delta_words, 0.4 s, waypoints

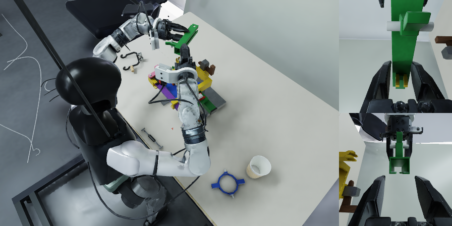R 48 461 507, -3 1 100, -2 -100 1, 40. L 55 463 589, 93 -3 -37, 3 100 -1, 26. Camera 824, 0 85 52, 100 0 0

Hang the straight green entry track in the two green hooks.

R left 2 up 1 away 1 tipright 1 open 1 L right 0 tipaway 0 close 26
